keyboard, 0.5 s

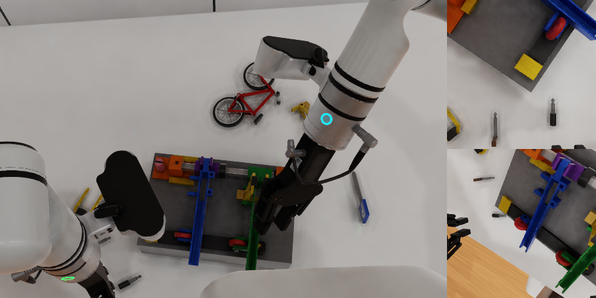R 64 612 185, -37 79 -49, 77 55 31, 30. L -161 671 122, 0 100 0, 47 0 -89, 15. Camera 753, 0 91 43, 100 0 0

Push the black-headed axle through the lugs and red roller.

R> x1 L> d6 f24 w4
